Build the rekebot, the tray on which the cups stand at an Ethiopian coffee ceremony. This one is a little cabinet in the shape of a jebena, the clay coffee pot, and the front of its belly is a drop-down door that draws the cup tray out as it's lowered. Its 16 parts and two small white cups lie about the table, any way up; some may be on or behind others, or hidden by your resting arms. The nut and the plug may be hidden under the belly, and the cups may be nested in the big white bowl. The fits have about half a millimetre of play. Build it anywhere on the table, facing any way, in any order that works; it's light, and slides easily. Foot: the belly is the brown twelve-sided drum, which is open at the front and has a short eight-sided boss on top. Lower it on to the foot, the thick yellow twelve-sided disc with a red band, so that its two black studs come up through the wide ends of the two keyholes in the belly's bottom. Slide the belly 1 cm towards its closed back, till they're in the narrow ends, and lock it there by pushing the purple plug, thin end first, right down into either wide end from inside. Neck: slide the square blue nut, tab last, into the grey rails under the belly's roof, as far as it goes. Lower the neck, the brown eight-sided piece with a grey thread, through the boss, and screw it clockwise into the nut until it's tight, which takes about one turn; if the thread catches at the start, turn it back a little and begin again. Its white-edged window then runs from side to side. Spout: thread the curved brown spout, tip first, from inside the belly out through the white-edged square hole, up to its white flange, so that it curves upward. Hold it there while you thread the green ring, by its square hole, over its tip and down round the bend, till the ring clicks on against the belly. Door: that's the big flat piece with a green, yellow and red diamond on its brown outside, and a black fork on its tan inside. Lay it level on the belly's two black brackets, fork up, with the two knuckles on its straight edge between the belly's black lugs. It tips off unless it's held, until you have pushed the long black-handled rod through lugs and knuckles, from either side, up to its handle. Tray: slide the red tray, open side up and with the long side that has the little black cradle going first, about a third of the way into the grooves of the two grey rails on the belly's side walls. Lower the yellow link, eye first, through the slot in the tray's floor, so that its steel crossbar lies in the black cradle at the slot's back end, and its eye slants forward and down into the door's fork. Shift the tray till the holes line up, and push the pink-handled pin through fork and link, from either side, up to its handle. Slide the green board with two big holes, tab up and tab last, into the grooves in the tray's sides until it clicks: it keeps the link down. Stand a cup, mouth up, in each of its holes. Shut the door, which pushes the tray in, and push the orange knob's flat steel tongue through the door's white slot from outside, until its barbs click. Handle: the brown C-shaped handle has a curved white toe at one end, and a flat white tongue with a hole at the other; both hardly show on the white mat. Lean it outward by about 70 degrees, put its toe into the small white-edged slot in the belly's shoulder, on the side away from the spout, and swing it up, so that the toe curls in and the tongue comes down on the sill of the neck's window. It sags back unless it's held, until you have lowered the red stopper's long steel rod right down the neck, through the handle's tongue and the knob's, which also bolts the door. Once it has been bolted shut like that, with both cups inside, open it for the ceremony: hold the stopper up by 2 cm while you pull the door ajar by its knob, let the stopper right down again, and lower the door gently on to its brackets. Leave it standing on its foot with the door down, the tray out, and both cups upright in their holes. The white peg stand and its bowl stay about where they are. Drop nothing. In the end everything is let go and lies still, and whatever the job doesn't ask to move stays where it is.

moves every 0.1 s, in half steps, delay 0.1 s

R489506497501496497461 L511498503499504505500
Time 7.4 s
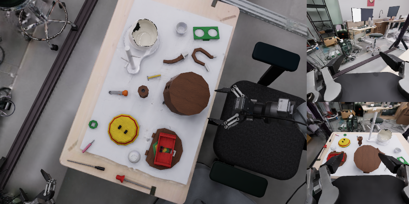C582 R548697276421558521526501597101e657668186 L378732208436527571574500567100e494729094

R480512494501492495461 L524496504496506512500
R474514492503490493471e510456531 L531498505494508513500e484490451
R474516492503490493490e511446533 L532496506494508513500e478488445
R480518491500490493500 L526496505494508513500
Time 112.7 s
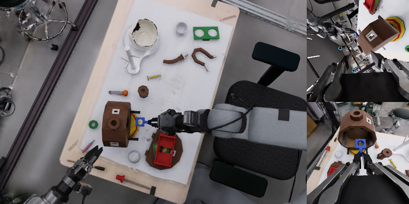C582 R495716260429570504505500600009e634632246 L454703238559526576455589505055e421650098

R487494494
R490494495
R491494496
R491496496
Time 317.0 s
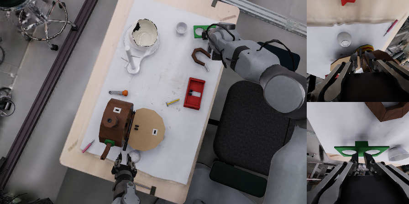C582 R565755372499584555400500498018e586628269 L470740229488585552406473523024e429626135

R502490499 L501504497
R500492500
R500496500
hold
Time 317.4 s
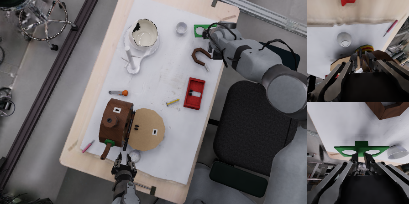C582 R565753372499584555400500498018e588627269 L470741229488585552406473523024e429626135

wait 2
R504492502500506504490e511498498
R515476505501522518490e537496492
R523458507500540535490e573496481
R524448502498556550490e602506471
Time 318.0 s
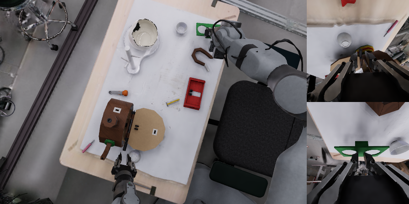C582 R568750372498584555401492510018e593627267 L470741229489585552406474522024e429626135

R511446487492566564490e620522459
R480454468481566577490e625546452
R440458452473562587490e617572445
R404452442468554590490e598594445
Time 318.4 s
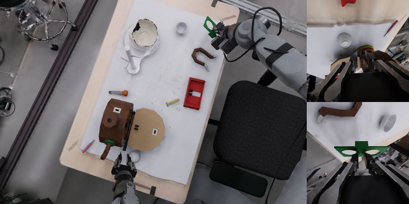C582 R568742365479585548438451561018e618637258 L470741229489585552406474522024e429626135

R370438436465540592490e572608449
R358422436464526587490e544606457
R349414437466516579490e521606466
R379416454476508561490e505584478
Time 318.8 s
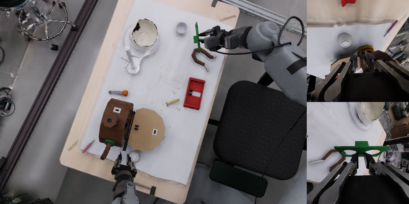C582 R545732352444575536482447583018e630654249 L470741229489585552406474522024e429626135

R429438475488502538490e499548487
R474472492497500514490e500520496
R494490501
R498496501
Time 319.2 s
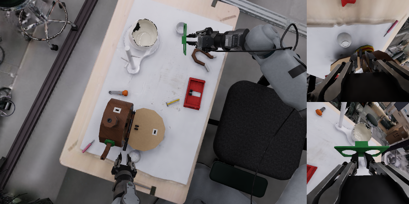C582 R532722347429563532495451587018e631664247 L470741229489585552406474522024e429626135

hold
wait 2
R471502459489494509490e500516493
R401498352468474531490e502556476
R340464234450452556490e500600453
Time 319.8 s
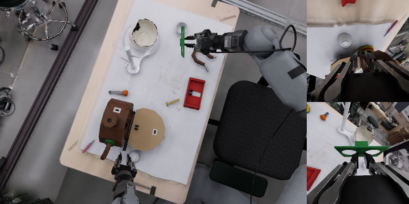C582 R527722339424561524494457590018e631667245 L470741229489585552406474522024e429626135

R392464315469466538490e500570465
R407422306472462543490e493570462
R411374262464450557490e486586450
R441398299474458546490e486574454
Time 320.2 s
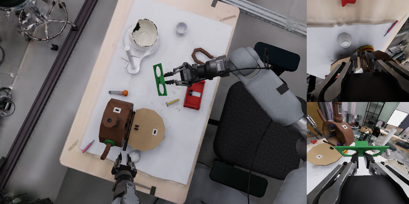C582 R503710293407532484476480595018e630682238 L470741229489585552406474522024e429626135

R479446424494484520490e494528483
R496482486
R501496502
hold
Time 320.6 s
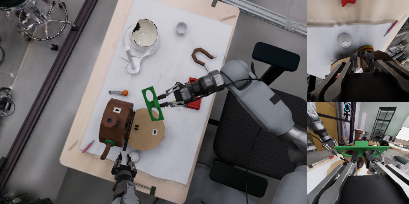C582 R498701275406517470467483593018e629690233 L470741229489585552406474522024e429626135

hold
L512498504502498496500e500504500
L547492516509496480500e495520496
L595480533517490459500e487540487
L622458547526484442500e483560480
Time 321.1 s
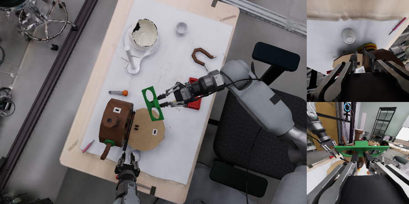C582 R498701275406517470467482593018e629690233 L477740231496583556403482519024e428629134

L634428559533480431500e482574471
L624400565536474424500e484582465
L595374568537470422500e486586462
L557358563538466423500e490586457
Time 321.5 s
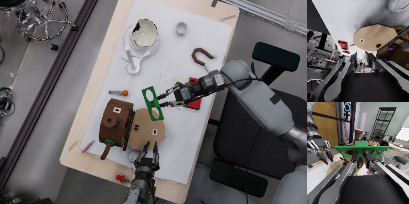C582 R498700275406517470467482593018e629690233 L503724244523562575405530504024e425643129

L513356555537462430500e495580454
L483370541533464438500e499572456
L463392527527468448500e501560460
L457420517520474464500e502544468
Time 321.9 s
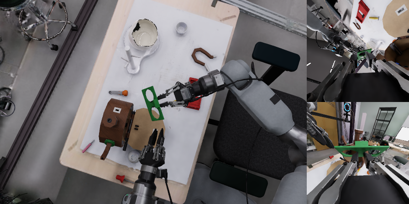C582 R498700275406517470467482593018e629690233 L505696254522528593430572495024e424658121

L469454507513484478500e502526480
L488480503506494491500e501512490
L496494500
L496496500
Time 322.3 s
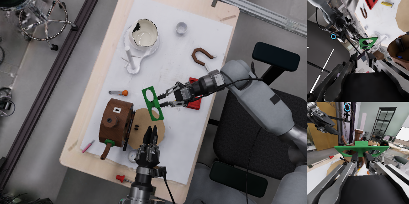C582 R498700275406517470467482593018e629690233 L500688256516518597441581495024e425664117

L496496500
L498496501
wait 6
L502504522
L505508539
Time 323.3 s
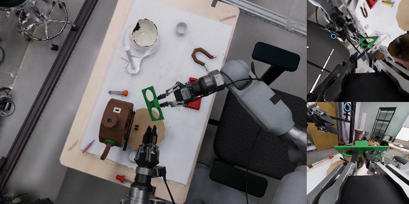C582 R498700275406517470467482593018e629690233 L500688257516518597441581495024e425664117

L504510542
L500506523
L500504519
L502504522e508520514
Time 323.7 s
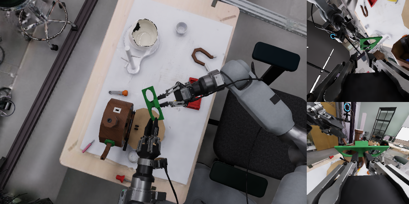C582 R498700275406517470467482593018e629690233 L501689263516518597441581495024e426665123

L504504521e510522513
L500506516
L500504516
L500504516
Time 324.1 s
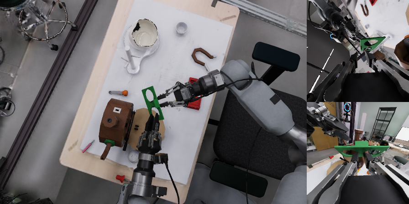C582 R498700275406517470467482593018e629690233 L502689267516518597441581495024e428668126

L500504516
L501504513
L500502507
hold
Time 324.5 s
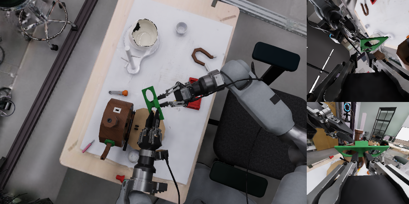C582 R498700275406517470467482593018e629690233 L502690269516518597441581495024e429668128

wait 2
L501504513499500498500
L502506522500500496500
L502506522
L499506517
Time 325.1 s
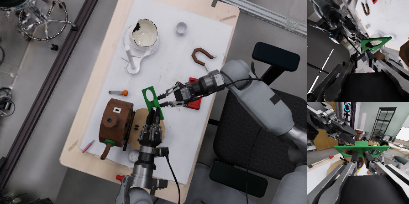C582 R498700275406517470467482593018e629690233 L502690272517518597442582495024e430669130

L501504513
L501502513e507514508
L504504514e508514509
L502504515
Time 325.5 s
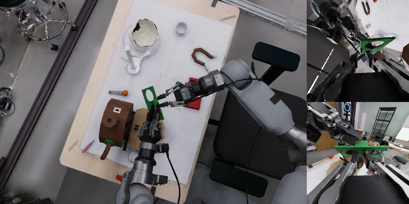C582 R498700275406517470467482593018e629690233 L503691275517518597443582495024e431671132

L501504513
L500502507502500499476
L499500503502500499476
L498500501500500500487
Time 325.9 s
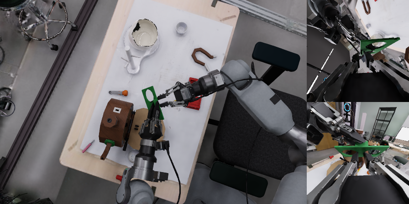C582 R498700275406517470467482593018e629690233 L503692277517517597443582496009e432672133

hold
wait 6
R497500499500500500523
R499500498500500500523
R500500500500500500519
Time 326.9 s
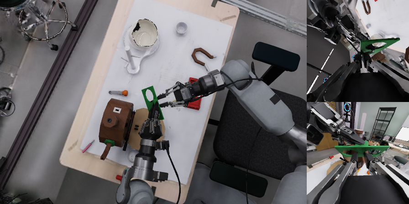C582 R498700275406517470467482593027e629690233 L503692277517517597443582496005e432672133

R500500500500500500506
hold
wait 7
R511498503 L500498493500502504496
R521496508 L501496486501504509496
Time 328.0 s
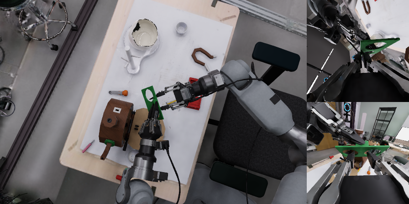C582 R498700275406517470467482593039e629690232 L503691277517517597443582496005e432671133

R528496511 L500498481499504510496
R528496511 L500500481499504510496
R524496509e518474503 L502498485501504509496
R522502510499502498500e521470504 L503500482500506512496
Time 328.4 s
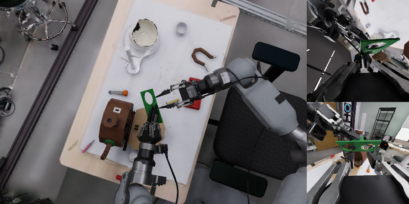C582 R503699277406516470467482593039e631689231 L502690274518517597438578497005e430668131

R526514512500504496500 L503500475498506513496
R526514512500504496500 L502498473499506514496
R526512512500504496500 L504498472499508514496
R521510511e515480498 L503502477498506513496
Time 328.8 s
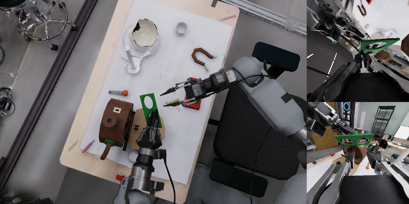C582 R508701279406519472468483593039e634685231 L503689269520519596431572500005e428664128

R518514510498504497482e517476497 L503504477498504513496
R518520510498506492482 L509506473498506513496
R521520511498508492488 L509506469497508514496
R520518509499506494500 L507506470497506514496
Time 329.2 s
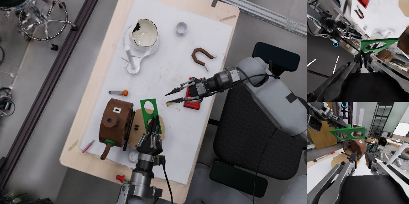C582 R512704281406522475471485595024e637682230 L503689264522522595425566502005e426660126

R517518508498506497500 L507502473499506514496
R518520510498506497500 L510508470498506513496
R519522512499506494500e514482496 L510512470498506513496
R519520512499506494500e515478498 L513514471498506513496
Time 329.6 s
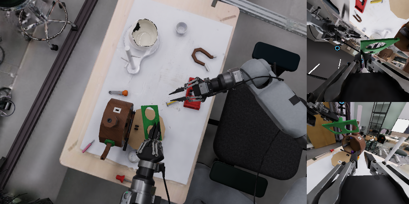C582 R516708283406525479475487596023e639682228 L505690258524525594418557505005e424656123

R521520511499506494500 L511514472497506514496
R518520510497506495500 L511512472498506513496
R519520512497506495500 L512514474498506513496
R519520512499508494500 L513520476497506511496
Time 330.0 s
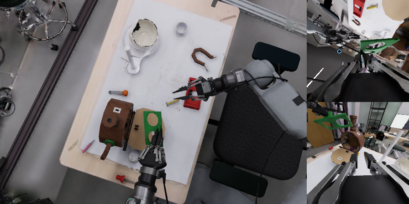C582 R519711285406528481477489597023e641679227 L507691254525527593414551508005e424653121

R520520514499508494500 L514520477497506511496
R520518509499506494500e510488494 L514522477497506511496
R518518510499506494500e509488495 L514520477497506511496
R518518510499506494500 L514522480497506511496
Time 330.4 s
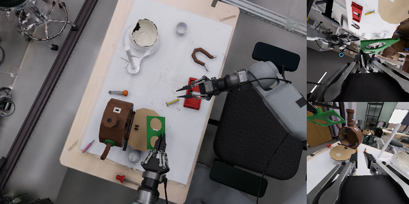C582 R523715287406532486482490598023e642678225 L510694249526530592411544511005e423652121

R518520510497506495500 L515524482499506510496
R521520511497506495500 L516528483498506508496
R522522513499506494500 L518528484496508509496
R519518512499506494500 L517526485496508509496
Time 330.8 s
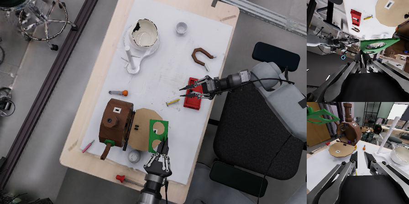C582 R526718289407535489485492599023e643678224 L512699246528532591409538514005e424651122

R519518512497508495500 L515524486498506508496
R519520512499508494500 L516528488498506508496
R521522511499506494500 L518530487496508509496
R520518509499506494500 L516532488496508509496
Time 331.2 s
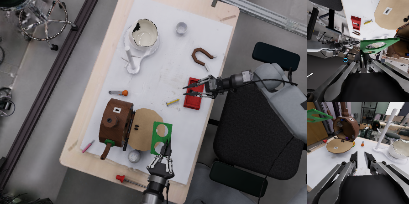C582 R530722292408539493489493599023e644677222 L515703244530535589407533518005e424650123

R521520511497506495500 L514528492498508508496
R518520510497506495500 L514530492497508507496
R521520511499508494500 L514530492498508508496
R521520511499508494500 L514530492498508508496
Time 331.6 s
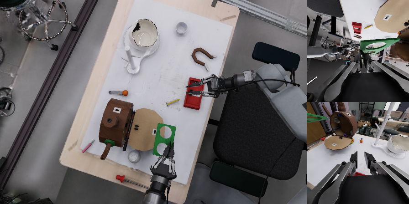C582 R534726294410543496493495600023e645677221 L518708242532538587407528523005e424650125

R520520509497506495500 L516530492495508508496
R518518510500506496500 L515528493498508508496
R519520512499506494500 L515528493500508507496
R520520509497506495500 L514532492497508507496
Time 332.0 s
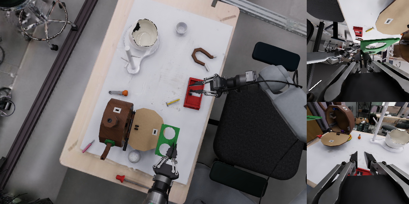C582 R537729296411546499497496600023e646677220 L521712241535540585407523528005e425650128

R521520511499506494500 L516532492497508507496
R522520513499506494500 L515532493498508508496
R519518512499506494500 L515532493497508507496
R521520511499508494500 L515532493499508505496e504518507
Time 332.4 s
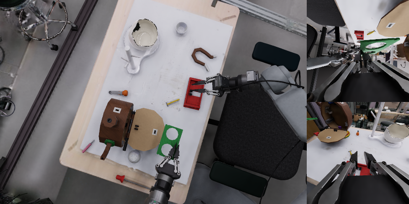C582 R541733298413550502500497600023e646676219 L524717240538542582407518533005e426650131

R520520509499508494500 L515532493499508505496e505522504
R520520509497506495500 L515534491496508505496
R518518510497506495500 L516530492497508507496
R521520511499506494500 L515530493499508505496
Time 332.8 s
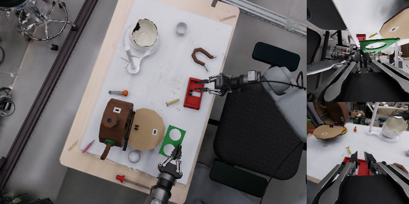C582 R545737300415553506505498600023e647676218 L527722239540544580409515538005e427653133

R520520509499506494500 L515532493499508505496e506520506
R521520511499506494500 L511534495499506505496e505524504
R521522511499506494500 L514532496498506504496
R521522511497508495500 L516532495496508505496
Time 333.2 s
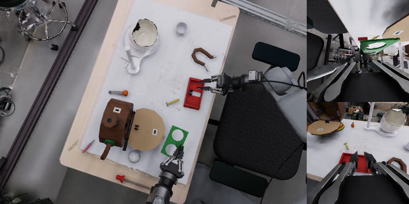C582 R548740302418557508509498600023e647675218 L530728238542546578410511542005e428656134

R520520509497506495500 L512532493497508507496
R521522508499506494500 L510532494499506505496e505524501
R521522511499506494500 L511536495498506504496e506532499
R520520509497506495500 L512534497498506504496
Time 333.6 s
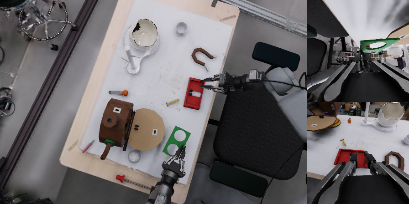C582 R552744304420560511513499599023e648675217 L532733237545548575412508547005e429658137

R522522510499508494500 L507530500499506505496
R520520509499506494500 L510532497496508505496
R516518507497506495500 L507534496496506505496e506526499
R514516508498504497500 L506532499499506505496e506532494
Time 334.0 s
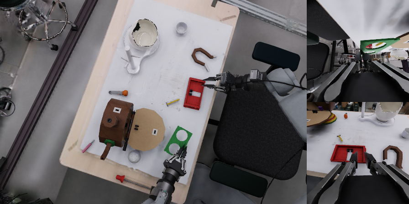C582 R556748306423563514517499598023e648675217 L534739237546551573414506551005e431661138

R512514504500504496500 L506528499498504504496
R512512504 L503526501498504504496
R509510504499502498500 L506524499498506504496
R510510505498504497500 L503526498498504504496e506526494
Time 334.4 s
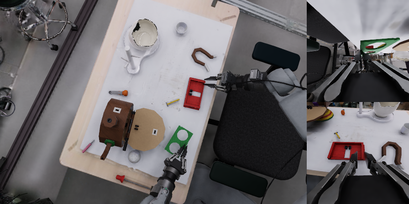C582 R558750307425565515520499598023e648675217 L535743238547552571416504554005e432665138

R508508502 L502520496e504532488
R503504501 L503516498498502501496
R503504501 L502516499
R504504502 L500516500499502503496
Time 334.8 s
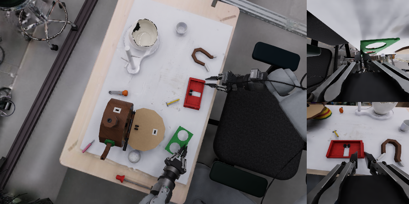C582 R559751308426566516521500598023e648674217 L536746237548554569417503555005e433669137

R504504502 L503518498498504504496e504524491
L503516498e504528488
R502502499 L500512500
R502502499499502498500 L500512500498500501496
